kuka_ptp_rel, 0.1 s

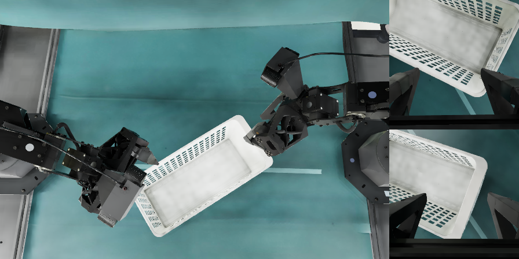R joints -4 -21 37 -2 41 38, 32 -118 196, 6 54 -84, 77 -57 -30, 67. L joints -16 -17 34 7 42 15, -78 110 190, -7 -51 -86, -83 51 -23, 67. Camera -160 3 805, 29 1 -96, 2 -100 -1

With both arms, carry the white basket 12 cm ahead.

R: PTP_REL {A1 -0.13, A2 1.86, A3 -1.58, A4 0.71, A5 2.87, A6 1.16}
L: PTP_REL {A1 -0.96, A2 2.19, A3 -2.00, A4 -0.32, A5 3.22, A6 1.95}
